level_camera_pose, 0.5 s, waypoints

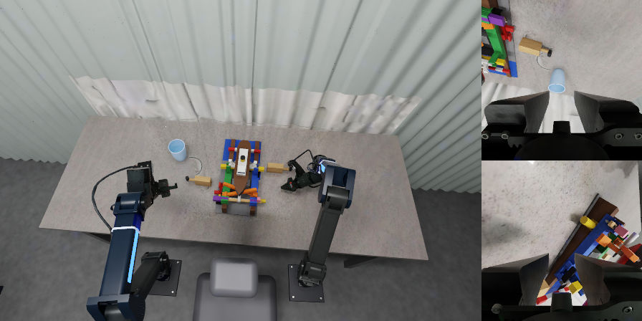R 201 1087 450, -70 71 1, -64 -62 -46, 35. L -298 866 356, -3 84 54, -98 7 -17, 35. Camera 1173, 0 88 47, 100 0 0
R550772362430571501436438454035 L426717339497584554402507483035

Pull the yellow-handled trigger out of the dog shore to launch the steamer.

R535778354423563502477476406036 L425715337495582557400500492036
